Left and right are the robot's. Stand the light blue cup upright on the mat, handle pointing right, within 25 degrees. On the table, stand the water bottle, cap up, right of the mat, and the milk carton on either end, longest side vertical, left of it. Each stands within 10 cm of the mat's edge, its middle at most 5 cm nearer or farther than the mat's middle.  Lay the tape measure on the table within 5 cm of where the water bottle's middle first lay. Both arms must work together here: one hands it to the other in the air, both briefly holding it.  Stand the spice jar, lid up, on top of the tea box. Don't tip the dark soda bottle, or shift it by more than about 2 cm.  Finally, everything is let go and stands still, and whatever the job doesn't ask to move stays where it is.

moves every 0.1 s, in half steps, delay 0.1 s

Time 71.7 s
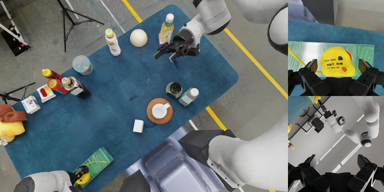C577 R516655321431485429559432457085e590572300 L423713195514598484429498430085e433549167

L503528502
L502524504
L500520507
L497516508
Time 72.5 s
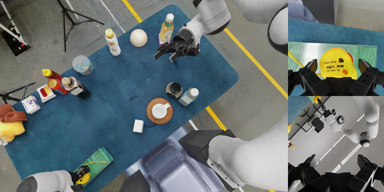C577 R516655321431485429559432457085e590572300 L423716195514598484429499429085e430551168

L500508503
hold
hold
L498496499
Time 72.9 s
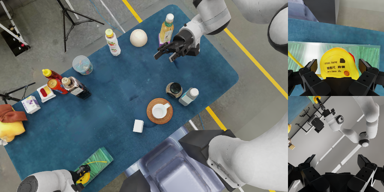C577 R516655321431485429559432457085e590572300 L423717195515598485430500429085e429552168

L498496499
L498496499
L498496499
L498496499
L500496497
L500496497
L500496497
L500496497
L500496497
L501496498
L501496498
L501496498
L503496500
L504498498
L504498498
L504500498
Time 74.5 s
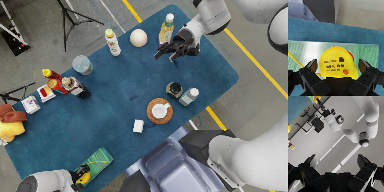C577 R516655321431485429559432457085e590572300 L423717195515598485430500429085e429552168

L503500500
hold
hold
hold
L499500502500498500460
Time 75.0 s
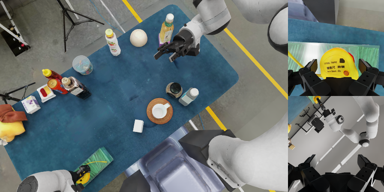C577 R516655321431485429559432457085e590572300 L423717195515598485429500429085e429552168

L499500502500498500460
L499500502500500500460
L499500502500500500460
L500500500500500500460
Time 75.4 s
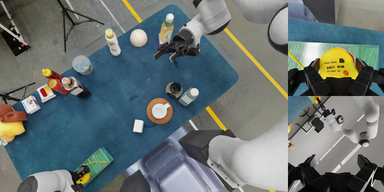C577 R516655321431485429559432457085e590572300 L423717195515598485430500429073e429552168

L500500500500500500460
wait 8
R490498490 L500484500
R478496479 L500468500
R459492458 L502442504502498497490
R440490439 L505420504503498492490
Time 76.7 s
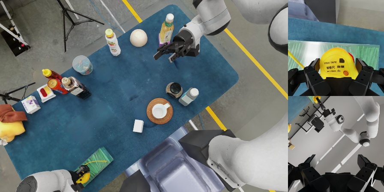C577 R515654320430484430559431457085e590571299 L423715196515598486430500428073e431550167

R447492447 L505430494
R445490440 L511426495504498491490
R443488439 L522426504507494483490
R440486436 L528424516511492478490
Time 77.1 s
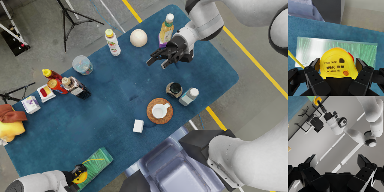C577 R507653312431484430559431458085e587568297 L424706199520598490433506426073e438544161

R440486436 L534422525513490475490
R442486438 L536424531514490473490
R452488447 L536434531513492475490
R462490457 L539438538514492473490
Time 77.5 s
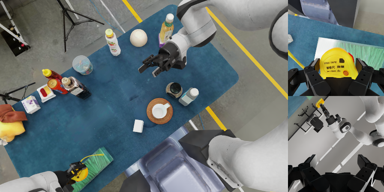C577 R499651303431484430559431458085e583564295 L428695205532595499441519422073e448538156

R471492469 L543440549517490470490
R476494478 L541444549517490473490
R485496487 L538442560518488471490
R490498493 L538440567521488468490
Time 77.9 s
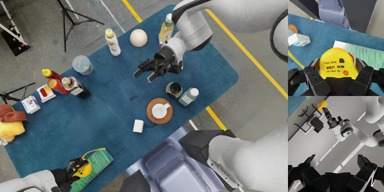C577 R495650299431485430558431458085e581561293 L434687211542590507450530419073e453535154

R492498497 L535444568521490468490e478514445
R491498499 L539440578525488466490
R491498499 L544436589527486463490
R493500500 L544438586526484464490
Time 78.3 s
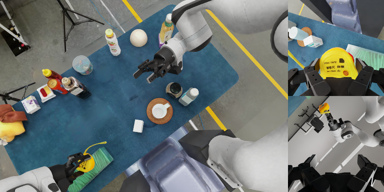C577 R494650298430485430558431457085e581561292 L439681218552584514458540418073e453536151

R494500498 L547434591525484462490
L549432595527482460490
L544434589525484462490
L548434594524484460490
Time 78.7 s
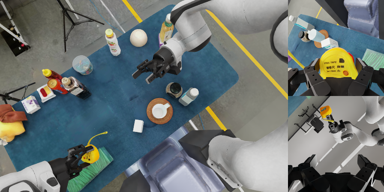C577 R494650298431485429559431457085e581561292 L445675227561575525470551419073e448539145

L551432596523484458490
L547436591522486459490
L549436593523486458490
L549436593525484456490
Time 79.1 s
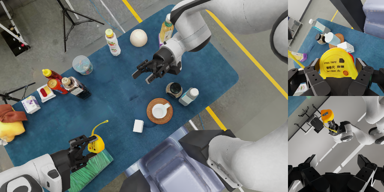C577 R493650298431485429559432457085e580561292 L452670238569563535484560422073e441543141

L544438586523486458490
L546438590523486458490
L545436595523484455490
L540442591521486458490
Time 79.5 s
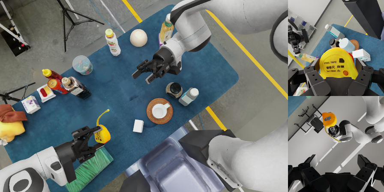C577 R493650298431485429559432457085e580561292 L459664247576549543499567426073e434550139

L541442594521484458490
L541442597522484456490
L537446591522484459490
L539444593522486456490
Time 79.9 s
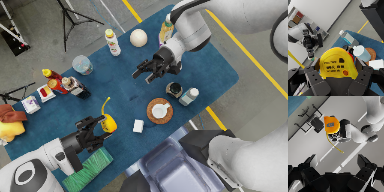C577 R493650298431485429559432457085e580561292 L466658257580534549513570430073e425558139

L538444594522486456490
L534446592522486459490
L530452584520486465490
L523456574520488470490
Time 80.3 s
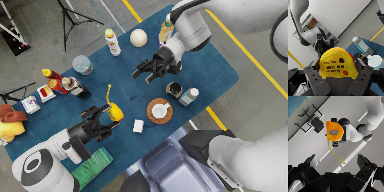C577 R493650298431485429559432457085e580561292 L472653267582518554528570435073e417569140

L518462563518490476490
L512466555515490479490
L507470548516492482490
L503474540513492485490
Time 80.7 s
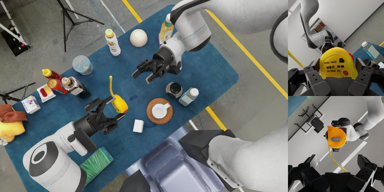C577 R493650298431485429559432457085e580561292 L476650274582509557536570438073e412578143

L501476536512492487490
L502478534511492488490
L502478534511494491490
L504476535511494491490
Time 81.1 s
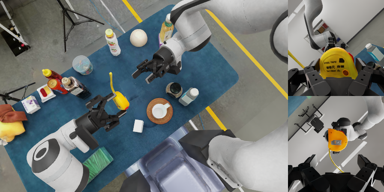C577 R493650298431485429559432457085e580561292 L478649277582505558539569439073e410581144

L504478532510494493490
L502478528510494493490
L498480523510494493490
L496478522510494493490
